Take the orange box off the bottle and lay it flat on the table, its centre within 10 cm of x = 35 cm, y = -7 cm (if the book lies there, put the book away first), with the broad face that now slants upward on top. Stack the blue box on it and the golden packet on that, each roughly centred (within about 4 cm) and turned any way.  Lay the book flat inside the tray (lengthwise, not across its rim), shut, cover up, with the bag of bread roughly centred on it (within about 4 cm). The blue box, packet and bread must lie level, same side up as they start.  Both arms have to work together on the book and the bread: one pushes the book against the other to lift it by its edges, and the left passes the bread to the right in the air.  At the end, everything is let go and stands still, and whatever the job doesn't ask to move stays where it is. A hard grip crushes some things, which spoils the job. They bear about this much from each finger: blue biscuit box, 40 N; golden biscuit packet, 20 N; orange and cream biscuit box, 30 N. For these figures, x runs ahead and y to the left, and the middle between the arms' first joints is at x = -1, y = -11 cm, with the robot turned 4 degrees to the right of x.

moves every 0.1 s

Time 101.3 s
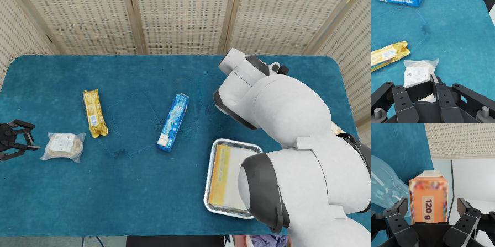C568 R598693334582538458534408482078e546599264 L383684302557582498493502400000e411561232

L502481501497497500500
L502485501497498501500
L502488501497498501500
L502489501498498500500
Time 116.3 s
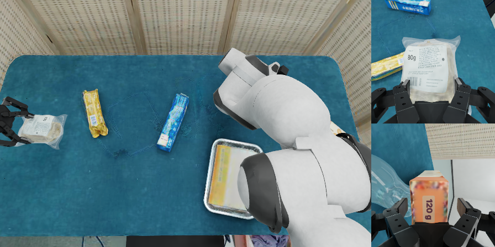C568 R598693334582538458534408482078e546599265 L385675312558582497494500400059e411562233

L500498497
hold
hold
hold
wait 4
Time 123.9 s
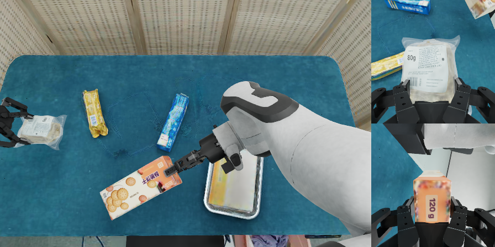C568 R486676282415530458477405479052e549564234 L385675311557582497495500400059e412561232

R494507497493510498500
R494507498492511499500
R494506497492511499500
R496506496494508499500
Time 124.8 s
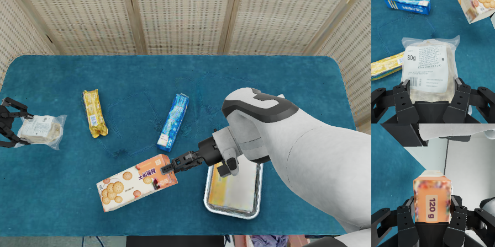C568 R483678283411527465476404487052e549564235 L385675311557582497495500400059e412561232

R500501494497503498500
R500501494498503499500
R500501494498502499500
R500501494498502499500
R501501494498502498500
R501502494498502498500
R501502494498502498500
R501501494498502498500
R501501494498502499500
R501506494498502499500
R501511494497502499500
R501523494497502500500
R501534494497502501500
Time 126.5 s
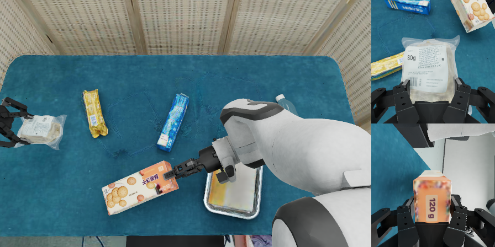C568 R484693281410524465478403491052e548573246 L385675311557582497495500400059e412561232

R499528502
R498520502
R499514502
R499511501500501502500
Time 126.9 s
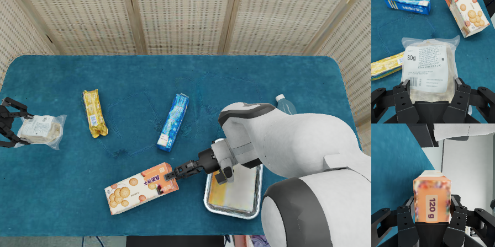C568 R484700282409523464479403492052e548579252 L385675311557582497495500400059e412561232

R499508500500501502527
R499507500499501502527
R499505499500501500525
R498503498500501499513
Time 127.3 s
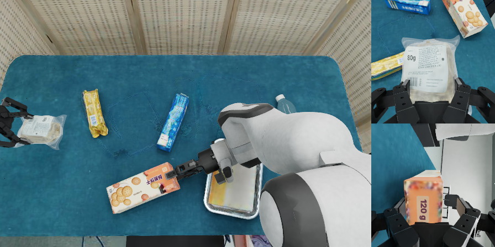C568 R484702282409522464480402491078e548580253 L385675311557582497495500400059e412561232

R496503497502501495500
R493503496503501491500
R491505494505501487500
R489503492505501485500
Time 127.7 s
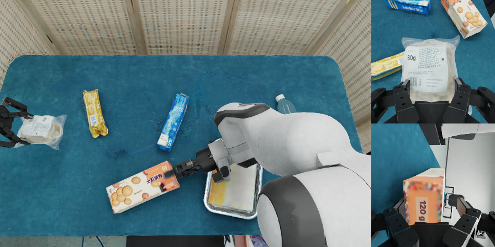C568 R483705283411529466474404488078e546580252 L385675311557582497495500400059e412561232

R491502489504501484500
R494502487504502483500
R497503487503502484500
R500504487503502485500
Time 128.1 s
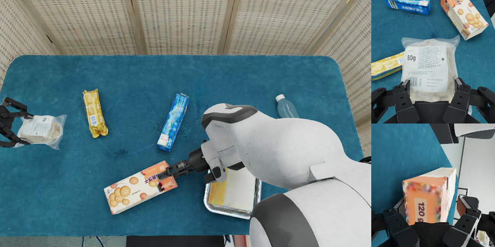C568 R480707283416542467462409482078e542576248 L385675311557582497495500400059e412561232

R505502489502502489500
R508501491501502491500
R516498495500503494500 L502500500
R523497498500502495500 L505500499
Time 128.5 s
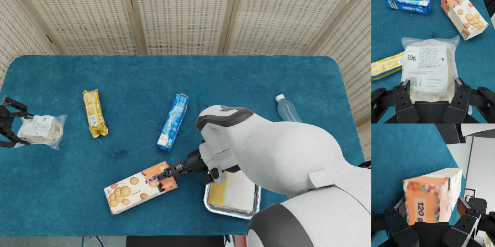C568 R480708283418548469456412480078e541574246 L385675311557582497495500400059e412561232

R530495500499502496500 L519499497
R534494500499501496500 L532498495
R533488498499500497500 L544496492
R529483495499499497500 L553494489500498500490
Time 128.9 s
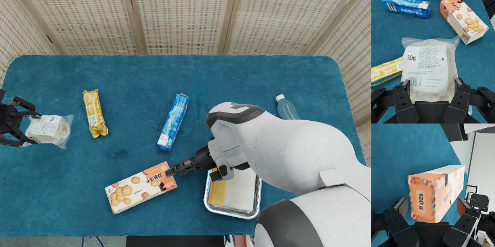C568 R487708287417549472455413481078e544573246 L392675312557582495494498400059e413560231

R524479493498498497500 L556491487
R520474491499497497507 L557489485502497500490
R518470490501496497507 L557489485503497500490
R518468489502496496506 L556489485503496499490
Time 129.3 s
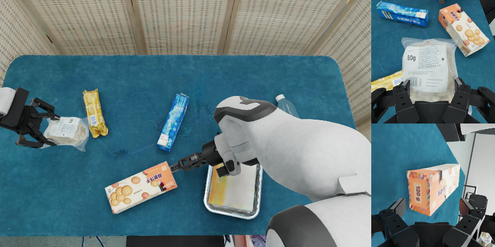C568 R491702289418549472456413479085e546570243 L407674310556583494493497400059e418557225

R519469489505494496500 L556490486503496498490
R520470488507492495500 L557490486503496498490
R520473488509491495500 L556491486503496498490
R520475489511490495500 L556491487503496498490
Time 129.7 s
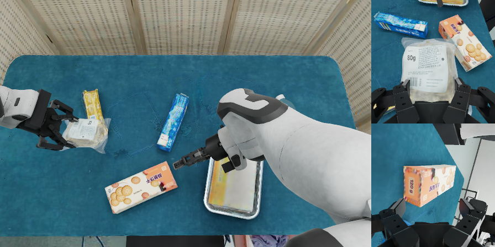C568 R494693291420553471456416469085e547565237 L421673308556583494494497400059e422554219

R520477489514489495500 L556491486503496498490
R520479489515489495500 L555491486503496498490
R521481490516489495500 L554491486503496498490
R521482490516489495500 L554491485503495498490
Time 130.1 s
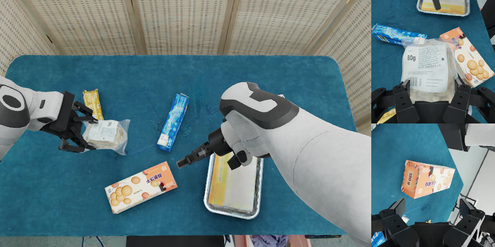C568 R496686292423557471459422453085e549561230 L436671306555583495495498400059e426552214

R522483491516489494500 L553492485502495498490
R522483491516489494500 L553492485502496498490
R522482492516489494500 L553493485502496497490
R522483492516489494500 L552493486502496497490
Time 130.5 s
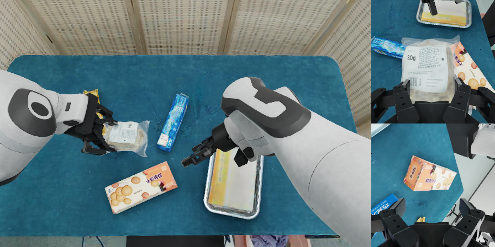C568 R499680294427563473464431437085e550558224 L451670305556583496496498400059e429552209

R522483492517489494500 L551496485502496498490
R522483492517489494500 L551499485502496498490
R522483492517490494500 L550500485502496498490
R522483492517490494500 L549503485502496498490
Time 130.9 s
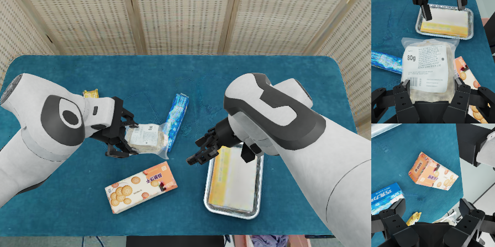C568 R502674296431568477469443424085e551555218 L467671303556583497497498400059e431551207

R522483492517490494500 L548504485502496498490
R522484492516490494500 L547505485501496498490
R523483493517489494500 L546506485501496498490
R522484493517489494500 L543507487501496498490
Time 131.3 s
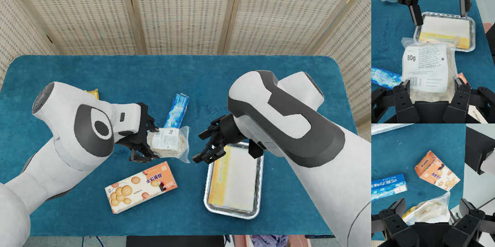C568 R505668297434573482477457413085e552553211 L481672300556583498498499400059e434551207

R521486493516490495500 L538508488501496499490
R519491491512493495500 L527508491500496499490
R519492492512493495500 L521508493500497499490
R520492492513492494500 L516508495500497499490
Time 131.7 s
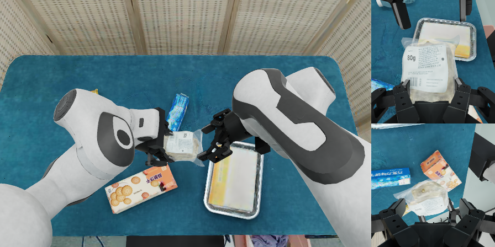C568 R508663299436575486484469406085e553552206 L490673298556583499499500400059e435551207

R519491493514492494500 L514508496500497498490
R518493492512493494500 L512507497500497498490
R514497492515491494500 L509506497500497498490
R512501492518489494500 L506505498500497499490
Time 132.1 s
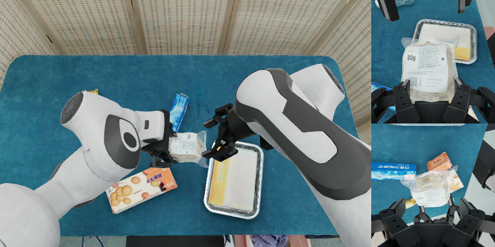C568 R510660300437578491491482402085e554551203 L493674298556583499499500400059e436552207

R509507490517490494500 L504504499500497499490
R504510488514492494500 L503504499500497499490
R501511488511493495500 L503504499500497499490
R499511488509495496500 L503504498500497498490
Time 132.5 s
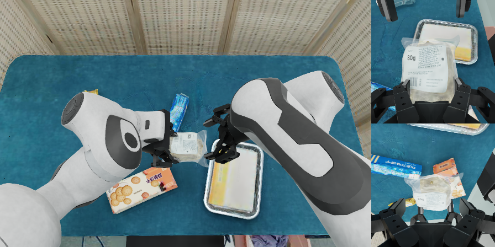C568 R510661300440580496499495400085e554551200 L493674298556583500500500400059e436552208

R500509490507496497500 L503503498
R501507491506498497500 L501503498
R502504491504500498500 L501503498
R502503492503500498500 L500503498
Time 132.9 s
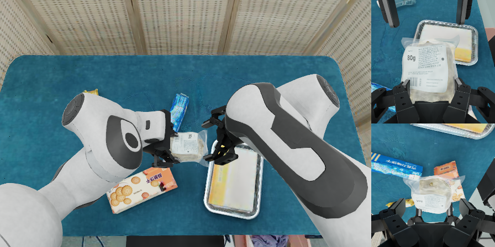C568 R510663300442581497502498400085e554551200 L493674298557582500501500400059e436552208

R502502491503501499500 L500503498
R502502491503501499500 L500503498
R502502491503501499500 L500503498
R502502491503501499500 L500503498
R502501491503501499500 L500503497
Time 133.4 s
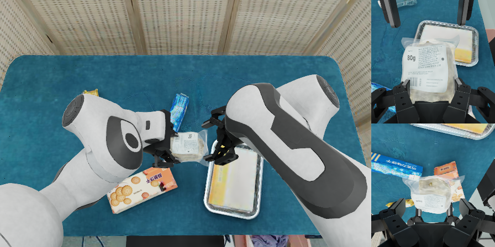C568 R510663300442581497503498400085e554551200 L494674298557582501502500400059e436552208

R502501492 L499502498
R502501491 L499501499
R502501491
R502501491
R502501491
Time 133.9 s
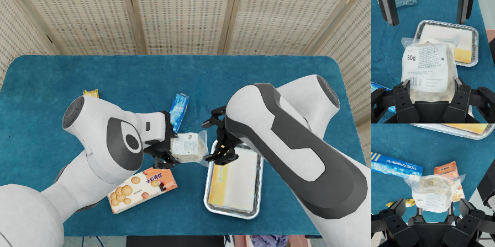C568 R510663300442581497503499400085e554551200 L494675297557582501503499400059e436552208

R502502491
R501501492
R500500494
R500499497
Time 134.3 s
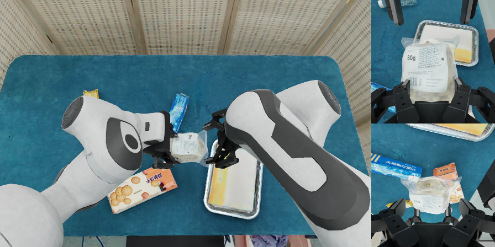C568 R510663298442582499502500400085e554551198 L493675297557582501502500400059e436552208

hold
hold
hold
hold
hold
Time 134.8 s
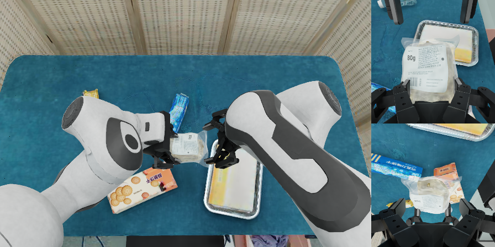C568 R510663298442582499502500400085e554551197 L493675297557582501502500400059e436552208

hold
hold
hold
hold
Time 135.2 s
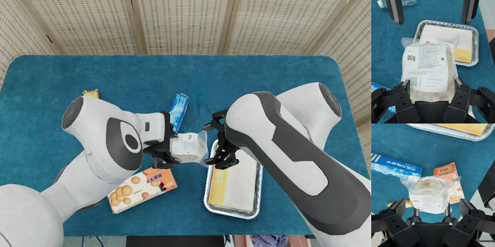C568 R510663298442582500502501400085e554551197 L493675297557582501502500400059e436552208

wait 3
R498504500
R496507500
R491514500
R487520501
R485525502
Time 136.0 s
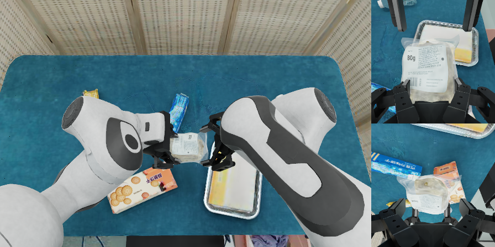C568 R508665297442581501501502400085e554551197 L493675297557582501502500400059e436552208

R484529503
R486528505
R488525505
R492520506
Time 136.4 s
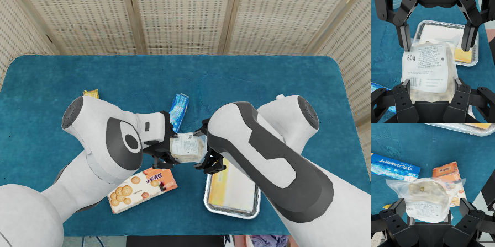C568 R504672296442582501501502400085e552551201 L493675297557582501502500400059e436552208

R494514506
R496510507499499500460
R497507507499499500460
R497505507499499500460
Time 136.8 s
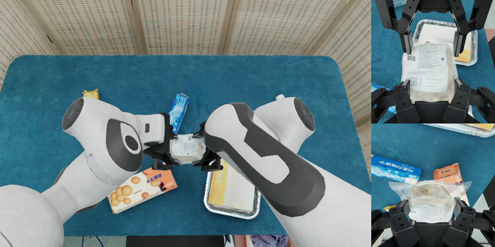C568 R504673297443582502501503400063e551552203 L493675297557582501502500400059e436552208

R496506504498499501460 L501497503
R496506504497499501460 L502496503
R496506504497499501460 L502496503
R496506503497499501460 L502496503
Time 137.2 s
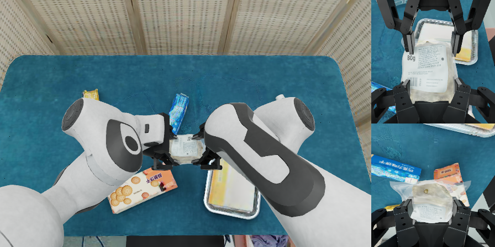C568 R504673297443582502501503400059e551552203 L493676297557582501502500400059e436552208

R496506503 L502496503
R496506503 L502496503500500500527
R496506503 L502496503500500500527
R496506503 L502496503500500500527
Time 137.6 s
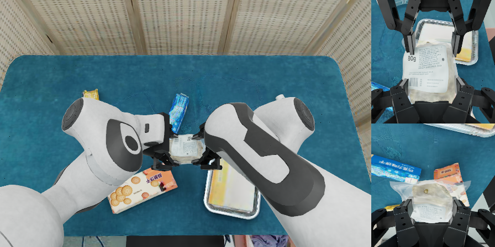C568 R503673297443582501501502400059e551552203 L493675297557582501502500400071e436552208

R496506503 L502497502500500500520
R497504504 L501499500499500500508
R498500505 L500502497
R499498504 L499502496
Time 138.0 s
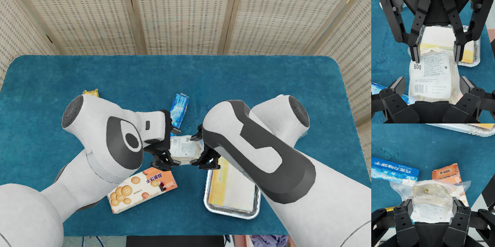C568 R502676297442582498502499400059e551552206 L494674299558582502502501400085e436552208

R500496503 L499503495
R500494502 L498504495
R500494502 L498504494
R500494502 L498504494
R501494502 L498504494
R501494502 L498504494
R501494502 L498504494
R501494502 L496500494
R501494502 L493497494
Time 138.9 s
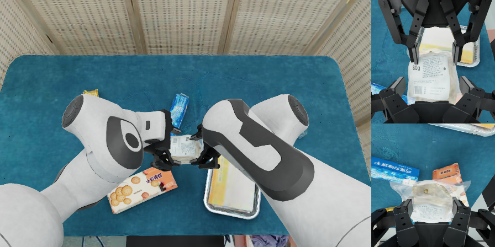C568 R502676298442582498502499400059e550552207 L494674298558582502502501400085e436552207

R506497500 L485485495
R511500497 L478475496
R524507493 L474471499499498503500
R536514489 L472471501498496504500
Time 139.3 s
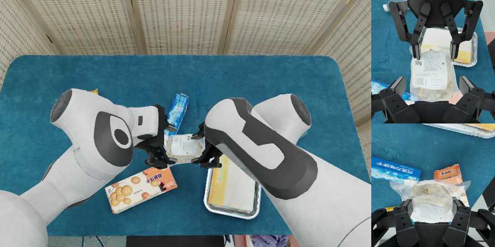C568 R504676298442581499502500400059e551552207 L490668299559581502504500400085e435551204

R535515487 L478479499498496504500
R539518485 L484492502497493506500
R539519484 L488504506495490508500
R538518484 L491510508495489509500
